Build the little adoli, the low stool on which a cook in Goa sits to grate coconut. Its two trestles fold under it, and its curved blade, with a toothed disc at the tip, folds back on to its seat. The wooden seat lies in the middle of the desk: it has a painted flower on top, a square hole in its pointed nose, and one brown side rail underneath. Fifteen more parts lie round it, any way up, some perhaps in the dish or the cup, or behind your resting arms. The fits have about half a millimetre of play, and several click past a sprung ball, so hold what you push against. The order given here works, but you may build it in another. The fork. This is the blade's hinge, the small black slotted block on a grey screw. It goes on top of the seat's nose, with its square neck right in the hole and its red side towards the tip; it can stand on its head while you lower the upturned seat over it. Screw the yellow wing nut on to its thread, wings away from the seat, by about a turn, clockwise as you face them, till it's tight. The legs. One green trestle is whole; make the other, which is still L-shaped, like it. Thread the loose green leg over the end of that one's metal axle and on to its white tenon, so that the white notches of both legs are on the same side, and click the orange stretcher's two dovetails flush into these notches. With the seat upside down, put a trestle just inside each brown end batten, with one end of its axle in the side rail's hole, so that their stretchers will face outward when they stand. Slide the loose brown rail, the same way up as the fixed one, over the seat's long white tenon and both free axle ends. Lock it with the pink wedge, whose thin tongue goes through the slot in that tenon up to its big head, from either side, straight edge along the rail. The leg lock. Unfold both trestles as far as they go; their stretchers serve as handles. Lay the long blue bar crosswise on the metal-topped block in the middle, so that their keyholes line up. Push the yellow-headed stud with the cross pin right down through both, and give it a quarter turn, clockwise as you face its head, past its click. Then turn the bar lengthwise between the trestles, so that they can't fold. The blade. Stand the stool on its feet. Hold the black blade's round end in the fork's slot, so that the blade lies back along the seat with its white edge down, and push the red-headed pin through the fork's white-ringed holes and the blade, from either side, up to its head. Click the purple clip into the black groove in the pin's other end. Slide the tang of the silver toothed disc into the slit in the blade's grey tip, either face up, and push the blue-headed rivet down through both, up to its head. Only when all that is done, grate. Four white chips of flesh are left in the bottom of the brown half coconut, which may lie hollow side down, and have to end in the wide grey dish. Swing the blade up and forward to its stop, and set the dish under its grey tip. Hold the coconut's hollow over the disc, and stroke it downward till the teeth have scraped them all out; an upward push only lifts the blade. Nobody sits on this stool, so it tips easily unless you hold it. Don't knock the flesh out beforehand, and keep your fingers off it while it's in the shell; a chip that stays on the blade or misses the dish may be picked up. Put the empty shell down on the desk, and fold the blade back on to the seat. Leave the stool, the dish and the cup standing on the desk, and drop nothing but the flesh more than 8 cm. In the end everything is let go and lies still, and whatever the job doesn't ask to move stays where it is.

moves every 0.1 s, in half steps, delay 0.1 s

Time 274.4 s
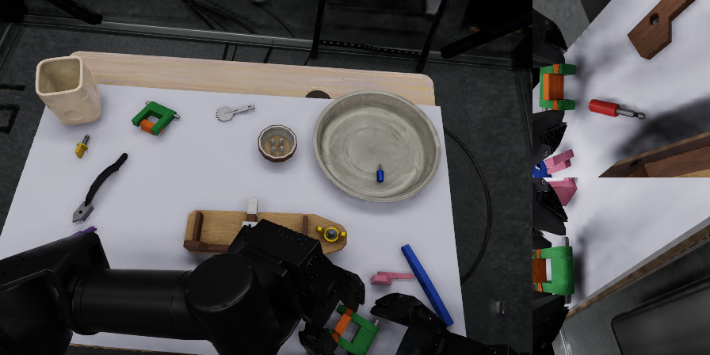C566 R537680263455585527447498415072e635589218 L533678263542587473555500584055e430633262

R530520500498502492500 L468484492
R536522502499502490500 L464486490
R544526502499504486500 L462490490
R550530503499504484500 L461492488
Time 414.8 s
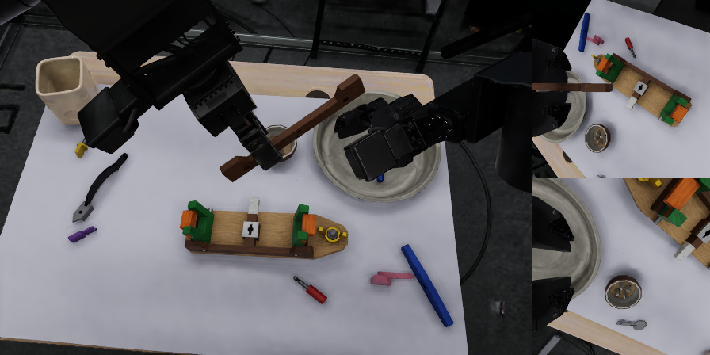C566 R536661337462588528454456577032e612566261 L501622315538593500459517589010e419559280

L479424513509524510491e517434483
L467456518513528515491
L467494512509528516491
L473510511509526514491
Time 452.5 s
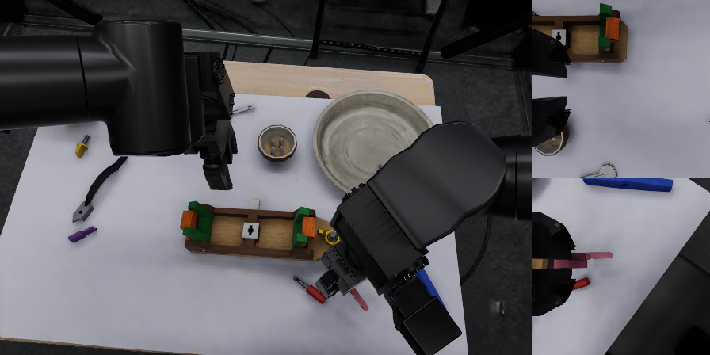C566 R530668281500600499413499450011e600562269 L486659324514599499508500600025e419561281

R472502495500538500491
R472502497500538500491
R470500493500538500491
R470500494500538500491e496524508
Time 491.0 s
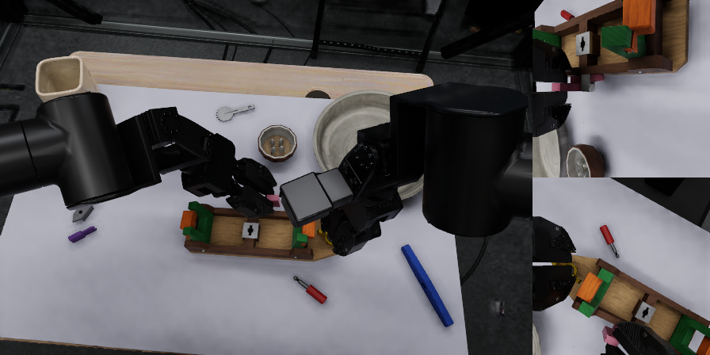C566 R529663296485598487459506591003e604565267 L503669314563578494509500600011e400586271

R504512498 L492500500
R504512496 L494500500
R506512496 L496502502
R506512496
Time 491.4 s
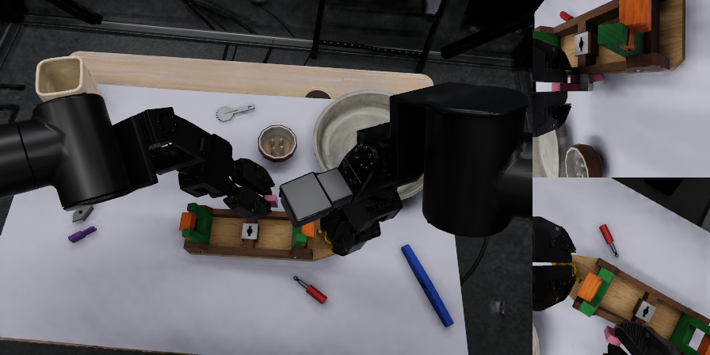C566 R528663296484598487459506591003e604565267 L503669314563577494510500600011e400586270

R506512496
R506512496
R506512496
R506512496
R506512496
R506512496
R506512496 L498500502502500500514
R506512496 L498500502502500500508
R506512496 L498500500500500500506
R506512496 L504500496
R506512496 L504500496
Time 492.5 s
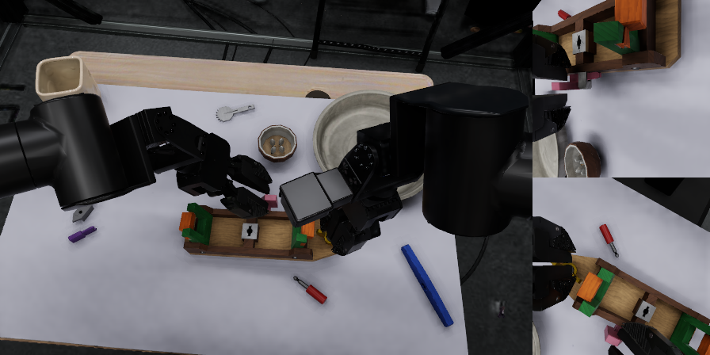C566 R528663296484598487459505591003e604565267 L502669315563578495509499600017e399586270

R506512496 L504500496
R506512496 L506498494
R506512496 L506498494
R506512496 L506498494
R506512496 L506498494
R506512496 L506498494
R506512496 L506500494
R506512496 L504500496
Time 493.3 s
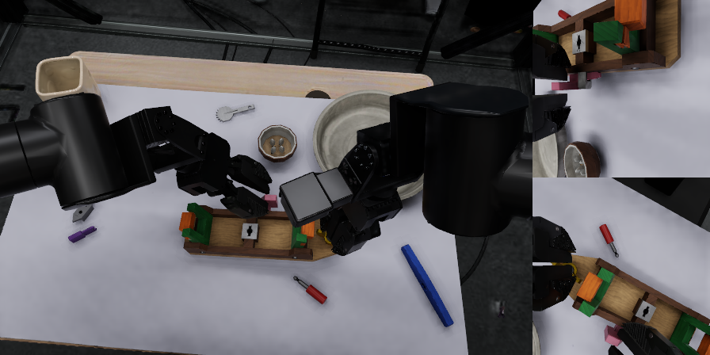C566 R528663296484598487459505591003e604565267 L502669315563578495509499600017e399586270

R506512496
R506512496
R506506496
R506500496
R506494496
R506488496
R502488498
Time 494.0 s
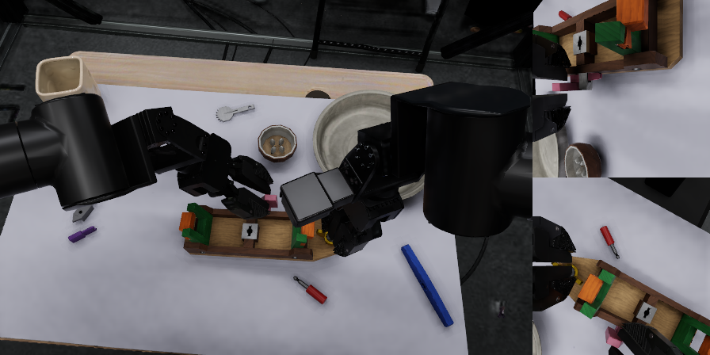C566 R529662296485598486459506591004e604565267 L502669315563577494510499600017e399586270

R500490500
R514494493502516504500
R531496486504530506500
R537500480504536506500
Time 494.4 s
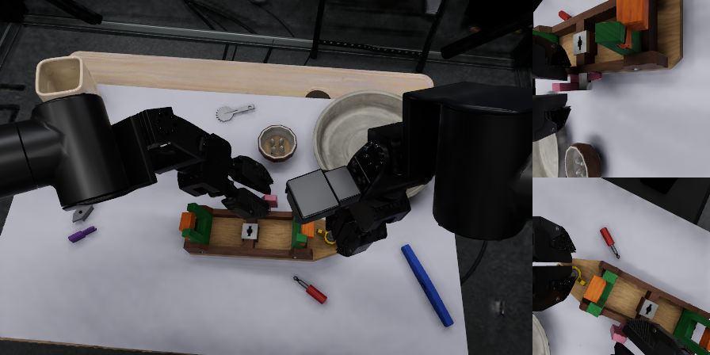C566 R531661295482598489467505594004e607565264 L502669315563577494510499600017e399586270

R533502476504536508500
R535504478504536508500
R535504478504536508500
R535502478504538508532e547538450
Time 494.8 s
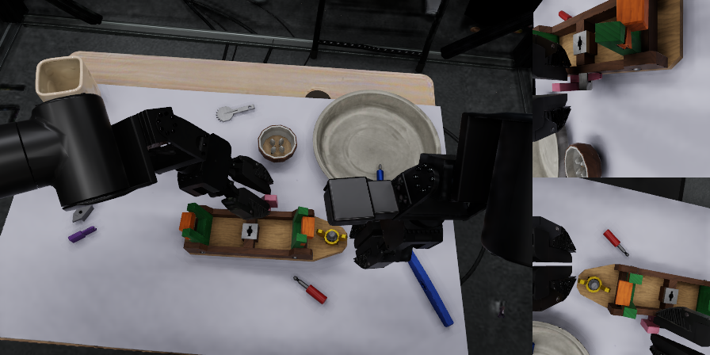C566 R539661291475597498493500600004e617569256 L502669315563577494510499600017e399586270

R535502478506538506532e545540448
R533504480506536508524
R533504480504536508510
R537504480504538508500
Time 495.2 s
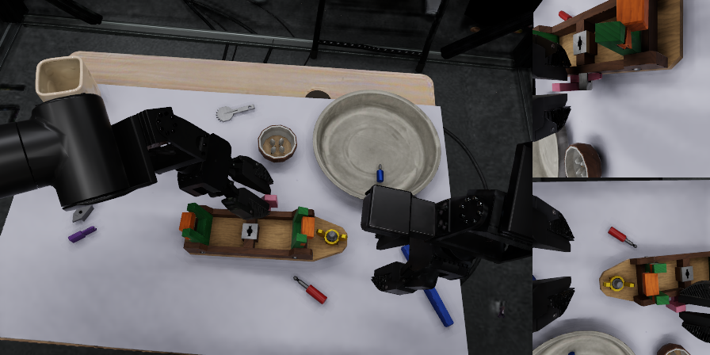C566 R546662287471595509521497598033e626575244 L502669315563577494510499600017e399586270

R537502482506536508500
R537504480504536508500
R537504480504538508500
R537504480504538508500
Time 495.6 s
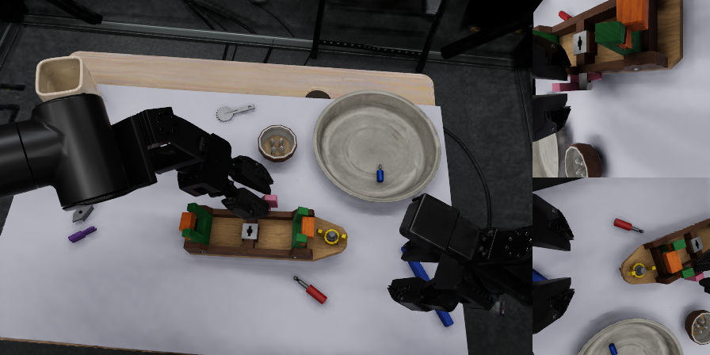C566 R554662284469593521547496588035e633577231 L502669315563577494510499600017e399586270

R535504478504538508500
R535506478504538508500
R537506476504536508500
R537508476504538508500
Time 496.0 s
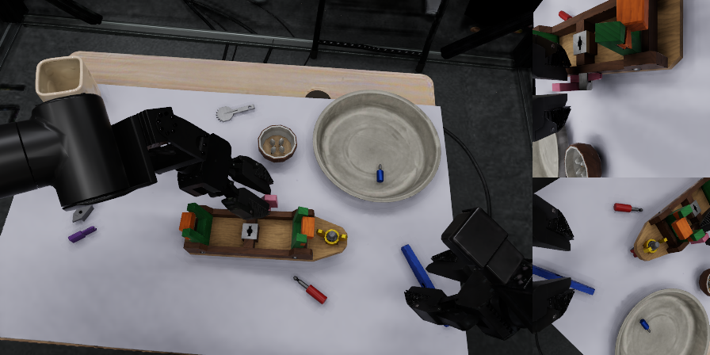C566 R562662280472590534572496569035e636579212 L502669315563577494510499600017e399586270

R535510476504538508500
R533514474502536508500
R531518474502536508500
R519514483502522504500
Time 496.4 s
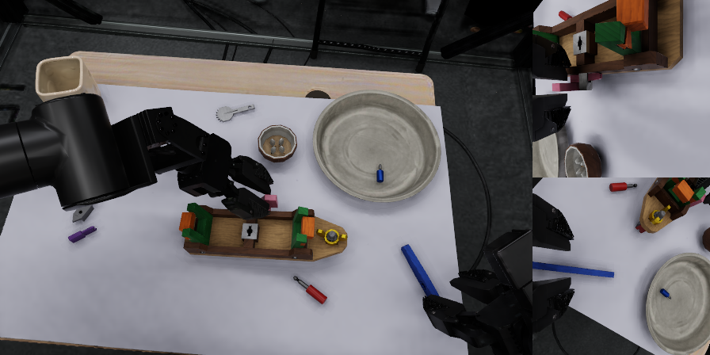C566 R570664276478587544588499547035e637578197 L502669315563577494510499600017e399586270

R507522488500508502500e499488488
R504526494e500490502
R504528490498504502500
R504524494
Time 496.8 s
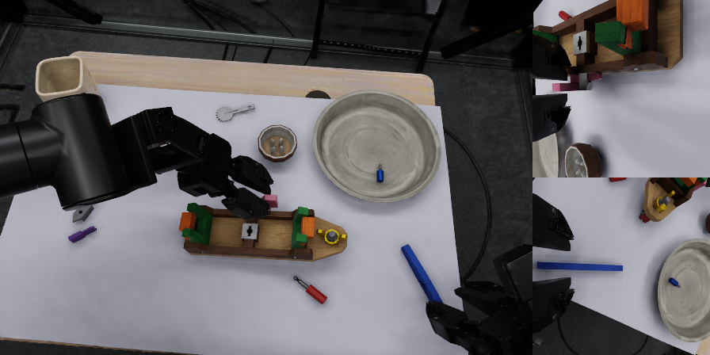C566 R571668275479586545590499543035e636577193 L502669315563577494510499600017e399586270

R506520496498504500500
R504518496498504500500
R504518498
R504518496500504500500
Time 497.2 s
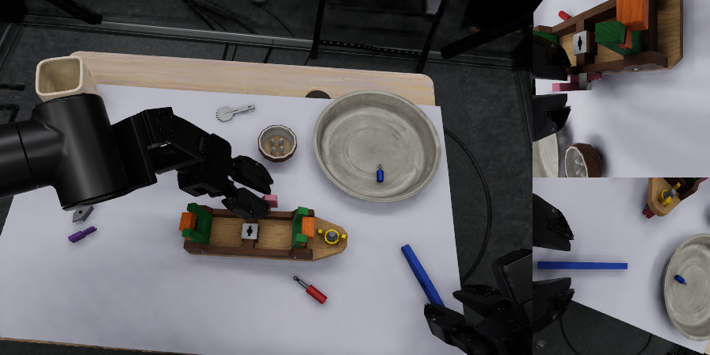C566 R572671275480587546591500541035e636578194 L502669315563577494510499600017e399586270

R502516496
R502510496
R502504498
hold
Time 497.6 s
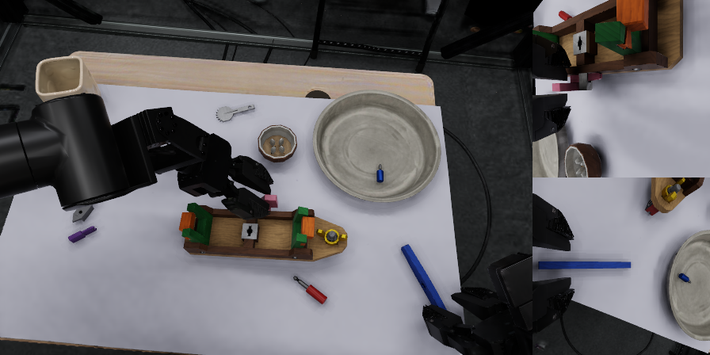C566 R572673274480587546592500540035e636578194 L502669315563577494510499600017e399586270

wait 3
R500514506500500500492
R497524512500500500492
R496524510500502502493
R498518506
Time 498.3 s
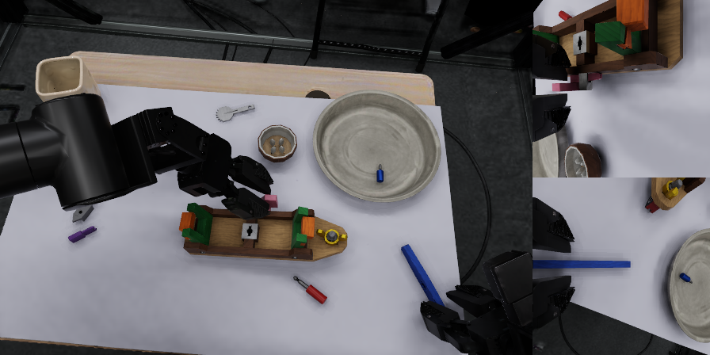C566 R571676276480586546592500540029e636579197 L502669315563577494510499600017e399586270

R500516504
R498514506
R498514506
R498514506
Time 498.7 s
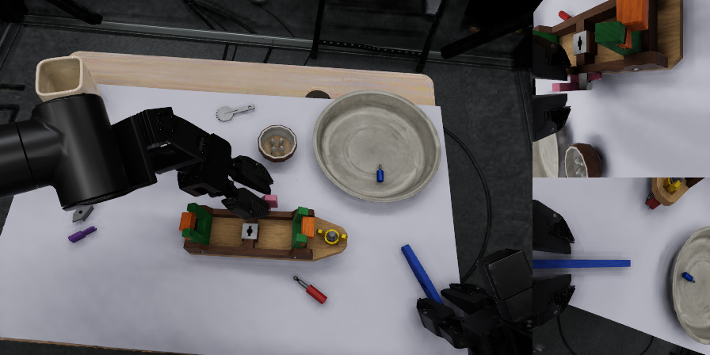C566 R571679277480586547592500539027e637580200 L502669315563577494510499600017e399586270

R498514506
R500510504
R500504500
hold
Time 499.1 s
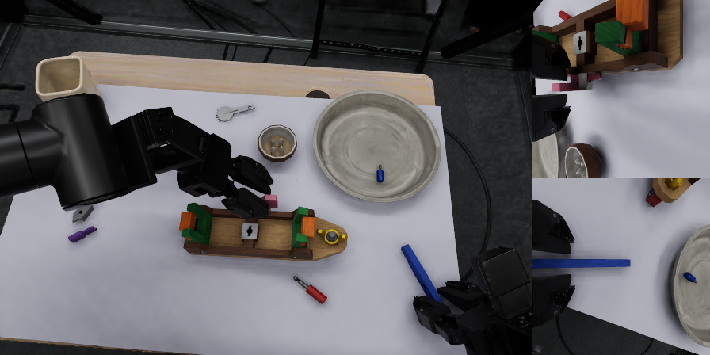C566 R571681278480586547592500539027e637581202 L502669315563577494510499600017e399586270

hold
hold
R500500500500500500474
R500500500500500500474
R500500500500500500482
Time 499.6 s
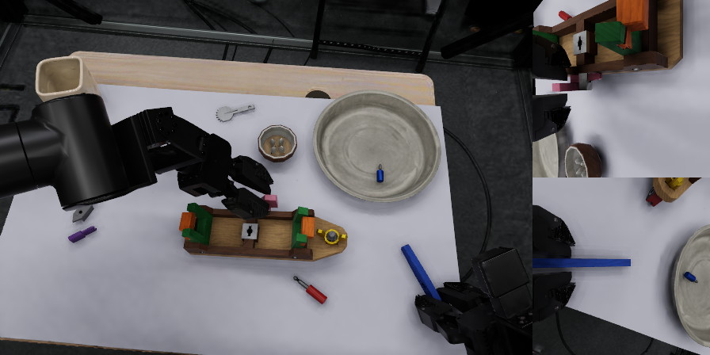C566 R571681278480586547592500539011e637581202 L502669315563577494510499600017e399586270

R500500500500500500491
R500500500500500500491
R500500500500500500491
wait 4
R490472507506494496491 L482458503
R481444513512486491491 L462418504
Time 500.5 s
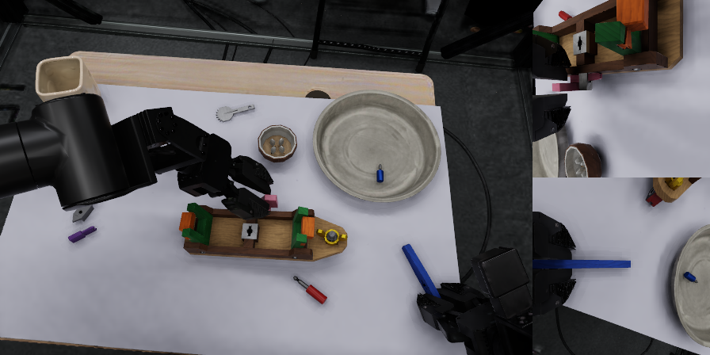C566 R570680278480586547592499540011e637581202 L502668314563577493510500599017e399585270

R481450517512488493491 L471422515502496500500
R485476513508492496491 L491450512
R490490509506492496491 L500468502
R490488509508492496491 L498468504500498502500
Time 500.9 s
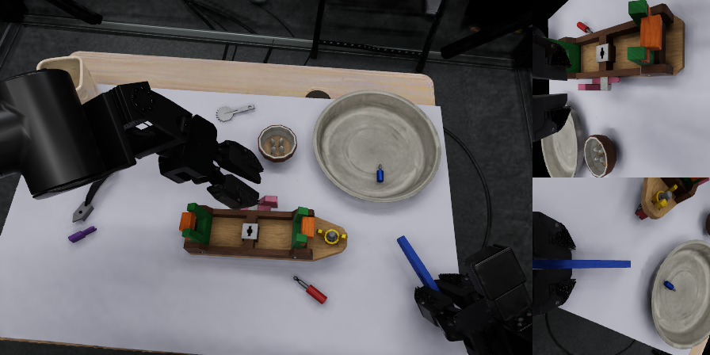C566 R567673281481584551588492547011e637580202 L498655315563577494509500600017e396580267

R490488509508494496491 L498466504
R490488509506494496491 L500464504
R488490509506492496491 L500466504
R489488511508492496491 L500468504500496500500
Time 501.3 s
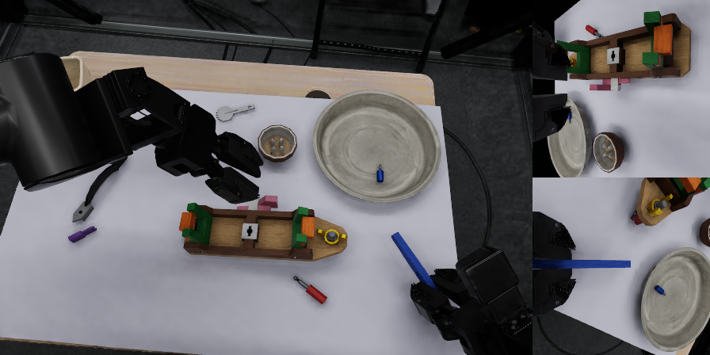C566 R565671282480582554585487550011e637581203 L498649315562578494509501600017e395577267

R490490509506494496491 L500468504
R490490507506494496491 L500466504
R490490509508494496491 L498466506
R490490509508494496491 L498466506500498502500
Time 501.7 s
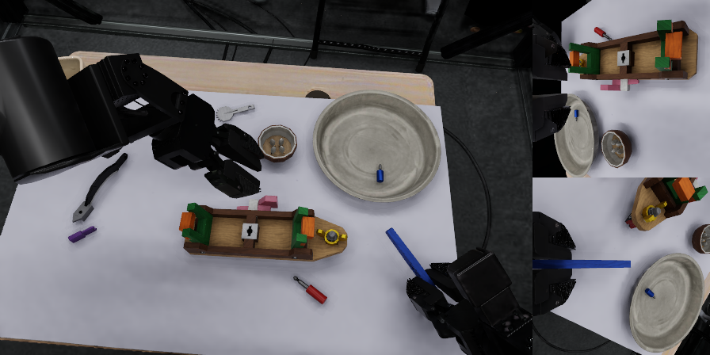C566 R564670284480579558583482553011e637581205 L498643315562578494507501600017e395575267

R488492505506492496491 L498466504
R488492505506492496491 L502464504e500496500
R488492507506492496491 L502466502500498500500e500498500
R490490507506494496491 L502468502
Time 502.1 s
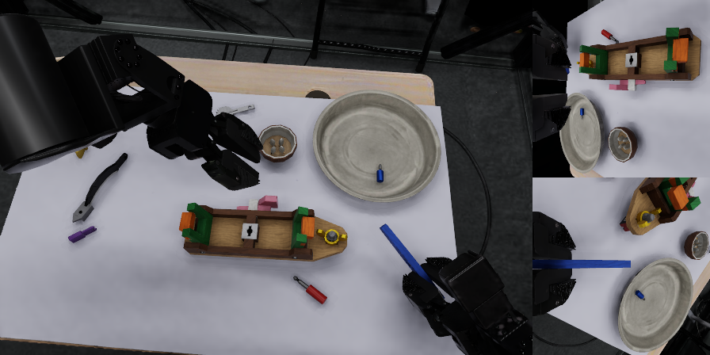C566 R561668285479577560579478556011e637581207 L498637315562579495506502600017e396573267

R492490508506494494491 L502470502500498500525
R490490509506492494491 L502468504502498500525
R488490509508492496491 L500466502502498502519
R490490509508494496491 L500466502500498502508
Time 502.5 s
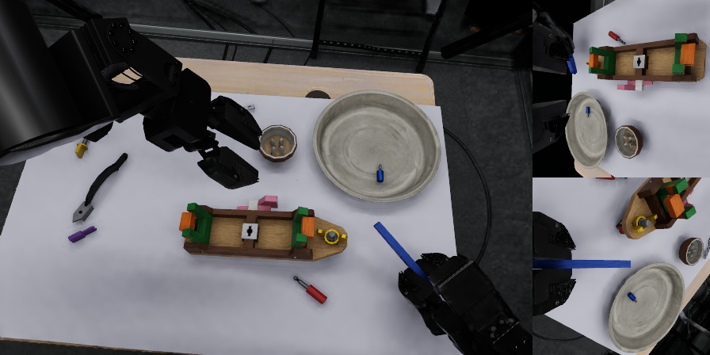C566 R560667287479575562576473559011e637582209 L498632315561579496504502600037e396571267

R488494505506494496491 L502464502
R488492507506492496491 L502466504
R490494505506492496491 L502466504
R490492505506494496491 L500468504
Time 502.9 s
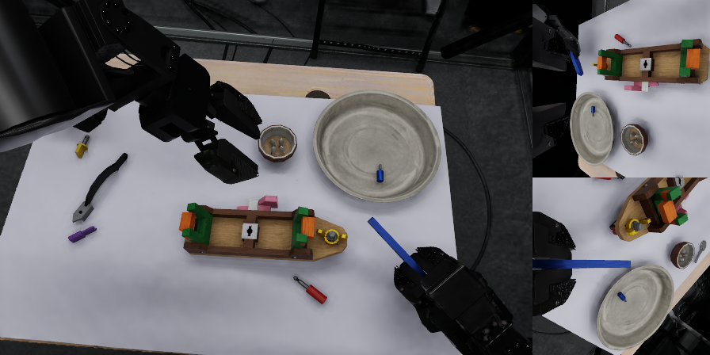C566 R558665289478573565573468560011e637582210 L499626315561579495504503600042e397568267

R488494505504494496491 L500466504500498500500
R488494507506492496491 L500466504
R489490511508492496491 L502466504500496502500
R490494505506494496491 L500466504
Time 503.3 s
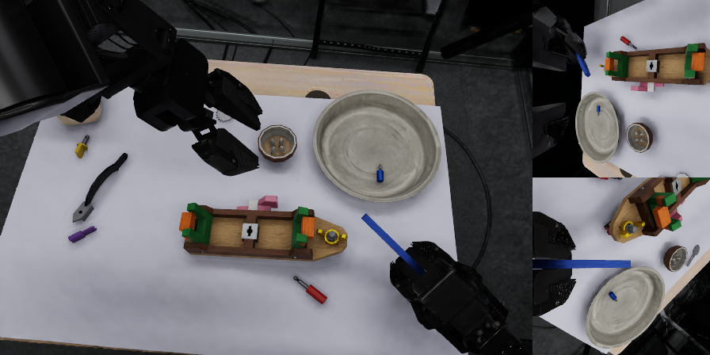C566 R556663291477570568568462562011e637583213 L499620315560580496502504600042e398565267

R488494505506494496491 L502464504
R490494505506492496491 L500466504
R490494505506492496491 L502466502500498500500
R490496503504494496491 L502470502
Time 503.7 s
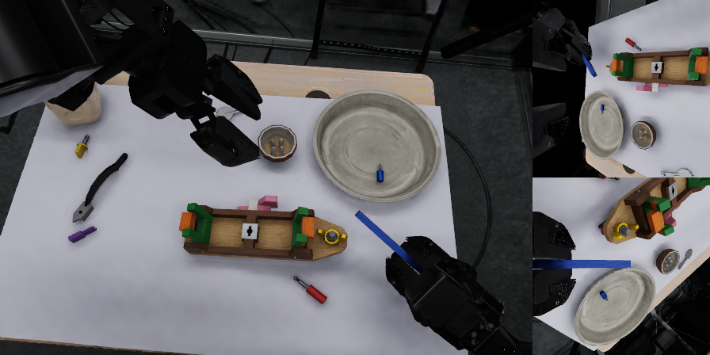C566 R554662292476568570565458563011e636584214 L499615315560580496502504600042e399563268

R488494505506492494491 L504470504498494502500
R485490511510490495491 L504470504496490504500
R483490511510490495491 L508466506498490504500
R484494507508490494491 L508466506498490504500
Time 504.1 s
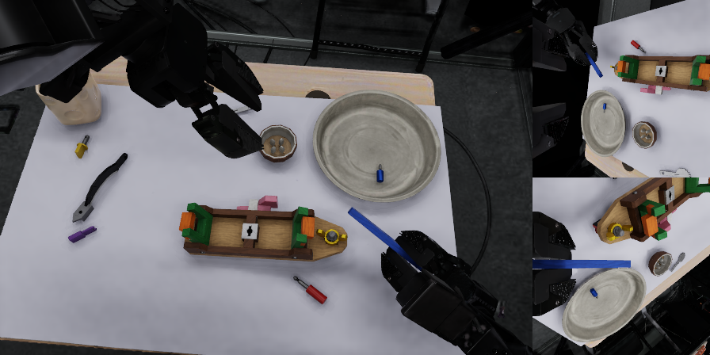C566 R551660294474564572559451565011e636584217 L500609316558581497496506600042e402559269

R484492509508490494491 L508466504498490504500
R490496505504494496491 L506476504498494504500
R488494507506492496491 L506498504498492504500
R483490513512488493491 L508518504496488506500
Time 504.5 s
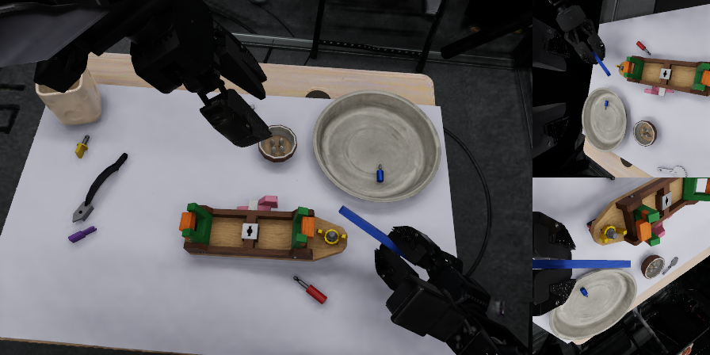C566 R549659296472562574554446565011e635585220 L501605316556583499491508599042e405556271

R479490511512488493491 L510524502494488506500
R480492509510488493491 L510526504494488506500
R488494507506492494491 L506516502496492504500
R490498503504494496491 L504516500496496502500
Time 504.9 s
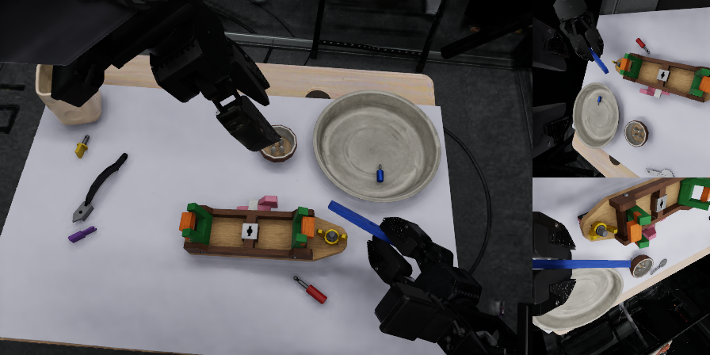C566 R545657298469557576546438564011e635586223 L503610317553585500482511598042e409556273

R490494505506494496491e498508500 L502522502498496502500
R490494505506492496491 L500528502
R488494507506492496491 L500530500498496502500
R490496507506494496491 L500530500
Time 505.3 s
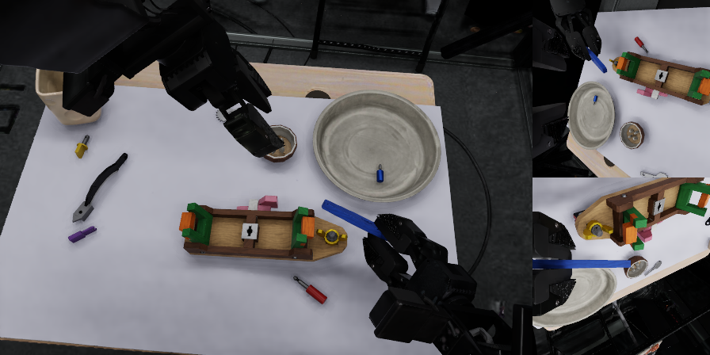C566 R543656300467554577541434563011e634588224 L504614318552586501480511597042e410558275

R490496505506494496491 L502530498498496502500e500500500
R492498506506494496491 L502532500e500498500
R492498506504494496491 L498524502498498502500
R492500506504494496491 L500524500498498502500
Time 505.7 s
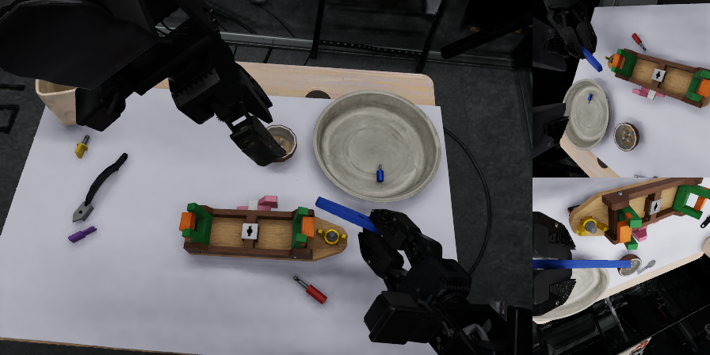C566 R541655301465551578536430562011e634588225 L504620318551586501477512597042e410559275

R492496508506494496491 L502526502498496502500
R492496508506494496491 L502530500
R492494508506494496491 L500530502498496500500
R492496508506494494491 L500532500
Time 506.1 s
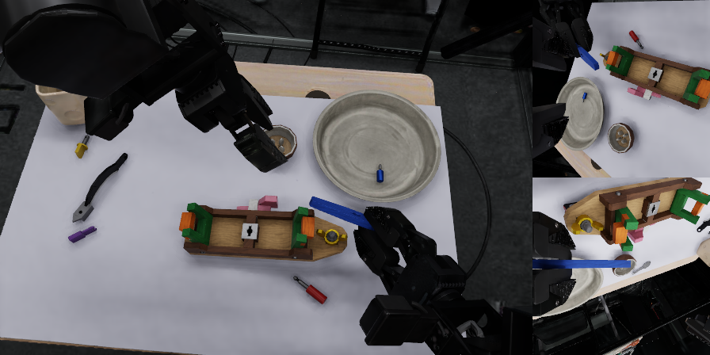C566 R539654302463549579532427560011e633589226 L505625318550586501475513596042e410561276

R492496508506494494491 L500532500498496502500
R492496508506494496491 L500532500
R492494510506494496491 L502528500498498502500
R485492511508490494491 L500518500
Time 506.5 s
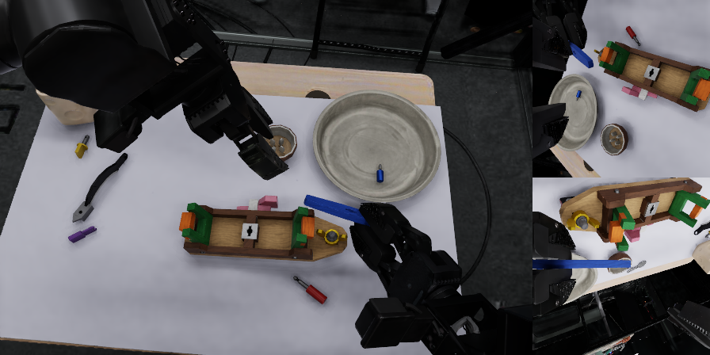C566 R537653304461547579527423558011e633590228 L505632318549587502473514595042e411563277

R481490517512486491491 L500506500
R479492517514486491491
R483494513510488493491
R485494511510488493491
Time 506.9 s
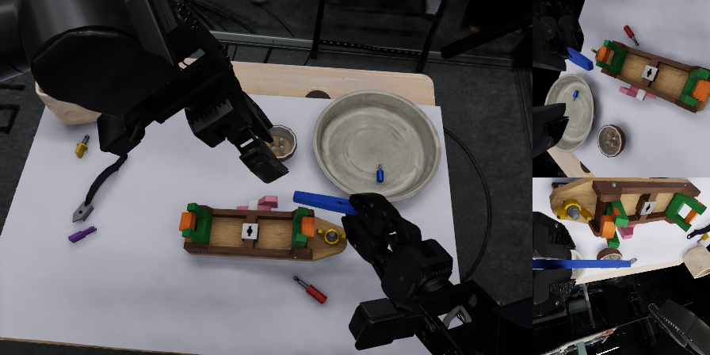C566 R533651307456542579517417553011e632590230 L505633318549587501473514595042e411564277

R483490517514488493491
R479492515512486491491
R483494513510488493491
R483492515510488493491
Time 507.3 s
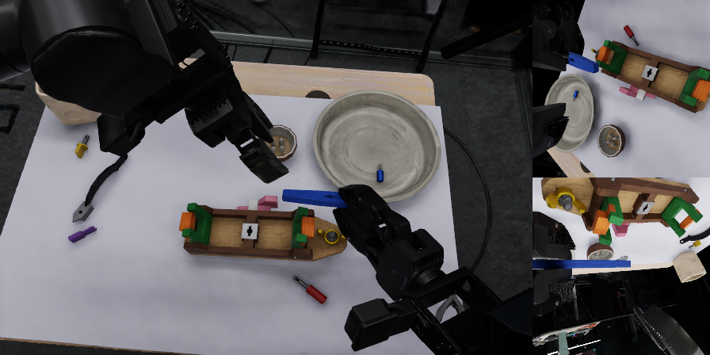C566 R529649309451537579507412546011e631590233 L505633318549587501473514595042e411564277

R483492515512488491491
R481488517514486491491
R485494513510488493491
R485492515512490493491
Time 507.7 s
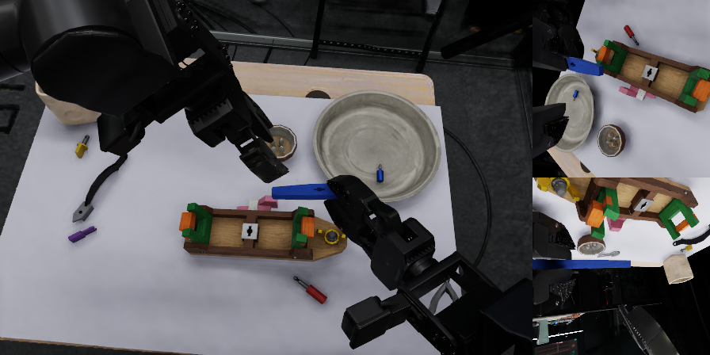C566 R526647312445533577498408539011e630589235 L505633318549587501473514595042e411564277

R481490517514488493491
R481492517512486491491
R487494515510488491491
R487490515510490493491
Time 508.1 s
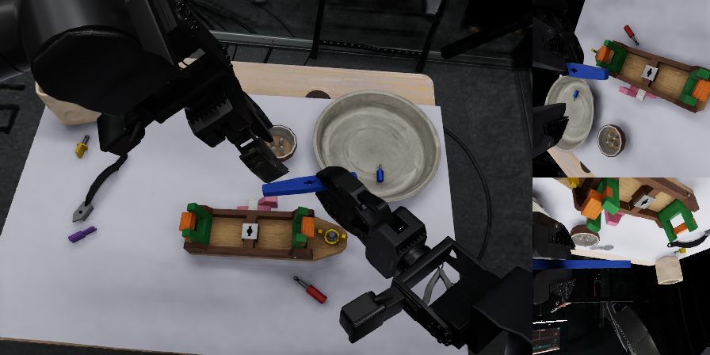C566 R521645315440529574489405529011e629588239 L505633318549587501473514595042e411564277

R487492513510492495491
R487492511510492495491
R488494509508492494491
R489494511506492494491
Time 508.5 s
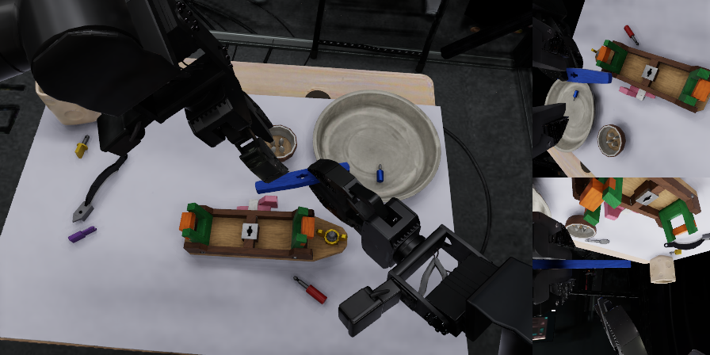C566 R519644317437527572484404522011e628587241 L505633318549587501473514595042e411564277

R491494512506494496491
R496494510506496496491
R494494506506496496491
R494494506504496496491
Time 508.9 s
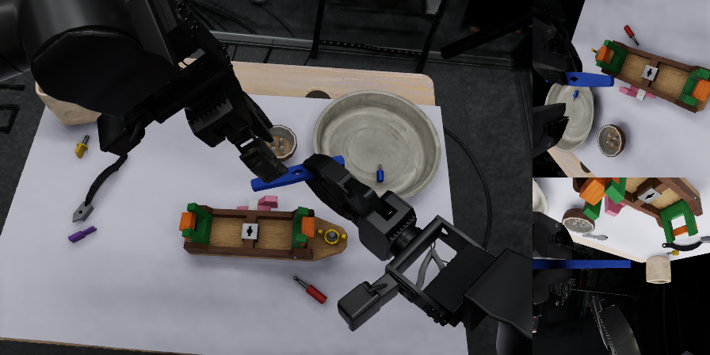C566 R517642318434526571480403517011e627586242 L505633318549587501473514595042e411564277

R494496506504494498491
R494496508506496498491
R496496508504496496491
R496494506504496496491
